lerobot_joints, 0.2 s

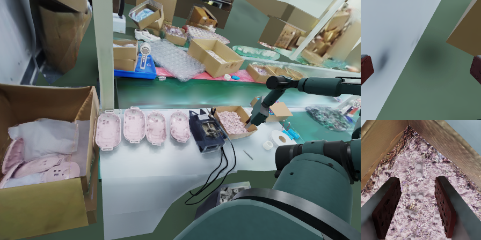R joints 54 -8 114 75 96 -55 -43, 330 -840 74, 1 0 -100, -35 94 0, 28. L joints -84 -90 106 -104 20 45 -21, 512 397 -186, 55 -1 -84, -1 -100 0, 86. Base. Head -47 55. Camera 290 -38 641, 32 -62 -72, -68 -68 28
{"right_j1.pos": 54.0, "right_j2.pos": -8.1, "right_j3.pos": 114.4, "right_j4.pos": 74.5, "right_j5.pos": 96.1, "right_j6.pos": -55.1, "right_j7.pos": -43.4, "right_grip.pos": 32, "left_j1.pos": -83.7, "left_j2.pos": -90.4, "left_j3.pos": 106.0, "left_j4.pos": -104.3, "left_j5.pos": 19.9, "left_j6.pos": 44.6, "left_j7.pos": -21.1, "left_grip.pos": 100, "forward.pos": 0.0, "left.pos": 0.0, "turn_left.pos": 0.0, "pan.pos": -47.1, "tilt.pos": 55.2}

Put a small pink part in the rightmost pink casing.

{"right_j1.pos": 53.6, "right_j2.pos": -7.1, "right_j3.pos": 112.3, "right_j4.pos": 73.8, "right_j5.pos": 98.2, "right_j6.pos": -53.0, "right_j7.pos": -44.2, "right_grip.pos": 30, "left_j1.pos": -83.7, "left_j2.pos": -90.4, "left_j3.pos": 106.0, "left_j4.pos": -104.3, "left_j5.pos": 19.9, "left_j6.pos": 44.6, "left_j7.pos": -21.1, "left_grip.pos": 100, "forward.pos": -0.1, "left.pos": 0.1, "turn_left.pos": 0.0, "pan.pos": -47.1, "tilt.pos": 55.2}
